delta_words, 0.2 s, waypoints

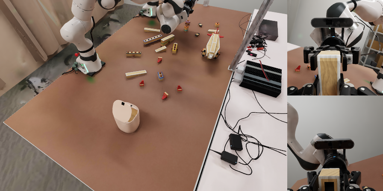R 293 535 1274, 49 -1 87, 83 30 -46, 44. L 286 565 1283, -48 -1 -88, -84 -30 46, 32. Camera 848, -3 78 62, 100 3 0

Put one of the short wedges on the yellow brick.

R left 16 down 1 near 30 tipaway 0 L right 1 near 1 tipaway 0 close 32
